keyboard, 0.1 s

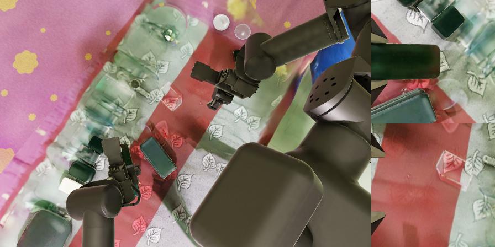R 97 1125 307, -25 96 9, 35 1 94, 72. L -191 1137 56, -8 97 25, 96 1 27, 48. Camera 1224, 0 98 18, 100 0 0

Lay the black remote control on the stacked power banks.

R> d10 f3 w9 q2 L> d8 r2 w2 q2 x15
